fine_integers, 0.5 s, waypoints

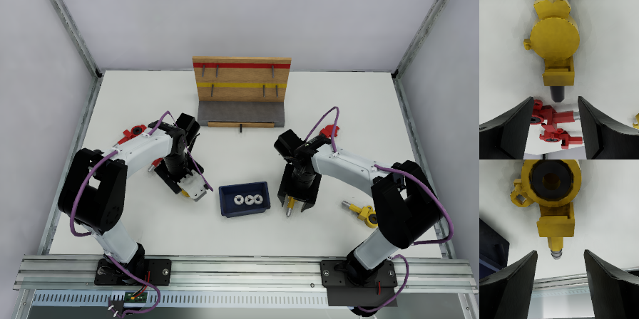R 188 -139 44, 3 0 -100, -31 -95 -1, 54. L 288 216 45, 1 0 -100, -71 70 -1, 53. Camera -174 16 938, 50 0 -87, 1 -100 0
18820,-13851,4432,-30962,4886,-425,5354,28802,21646,4541,-12076,28883,-16,5329

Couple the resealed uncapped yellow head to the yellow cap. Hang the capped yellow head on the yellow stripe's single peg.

18998,-13433,2267,-30982,4900,-416,5366,29276,22103,2300,-12451,28774,100,5334
